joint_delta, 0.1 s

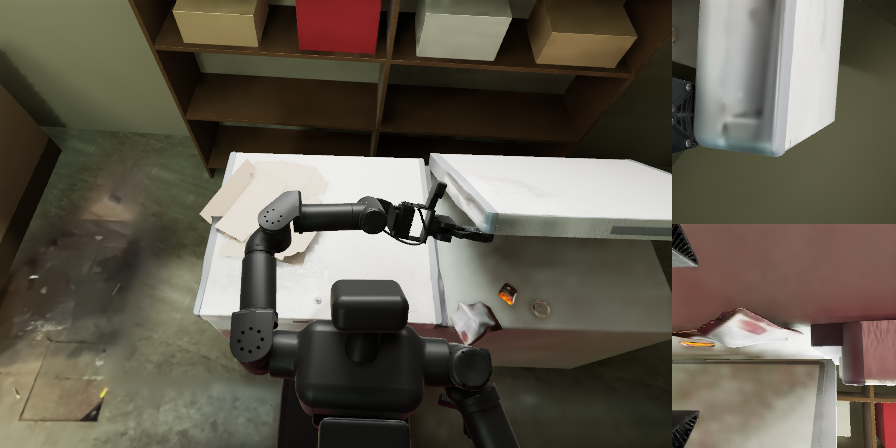R joints 70 -22 -11 -103 60 -2 -49, 139 -417 30, 98 -10 -15, 15 -1 99, 108. L joints -92 8 -91 -92 128 13 -3, 359 -347 404, -6 -99 -13, -74 -4 67, 0. Camera -159 48 1347, 49 3 -87, 7 -100 1

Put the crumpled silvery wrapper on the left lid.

R493503510511506502500500 L496503506513504495493500
